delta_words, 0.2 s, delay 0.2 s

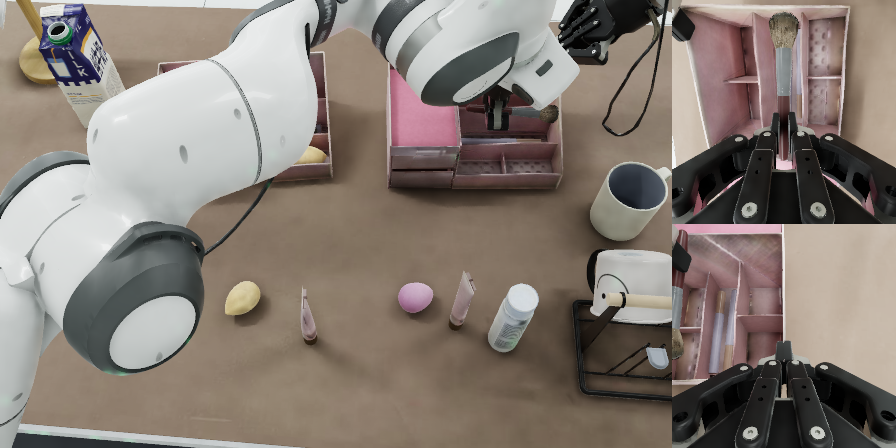R 294 745 721, -64 77 2, 3 0 100, 3. L 196 734 615, 12 95 28, -6 29 -96, 11. Camera 863, -3 86 50, 100 4 0

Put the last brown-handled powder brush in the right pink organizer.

R close 3 L right 5 down 13 away 18 tipaway 2 tipleft 1 close 11
